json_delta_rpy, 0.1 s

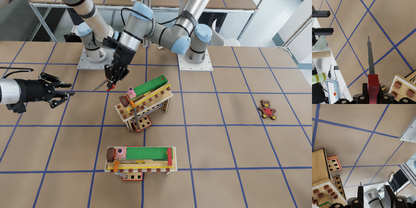R 513 -305 301, -54 47 -70, -83 -44 35, 34. L 486 -140 301, 54 -45 -71, -55 46 -70, 13. Camera 869 24 809, -50 5 -87, 2 100 4

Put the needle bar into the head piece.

{"right": {"position": {"x": 0.4, "y": -5.5, "z": -0.1}}, "left": {"position": {"x": -0.7, "y": 2.4, "z": 5.7}, "rotation": {"roll": 0.2, "pitch": 0.0, "yaw": 0.0}, "grip": 0.00}}
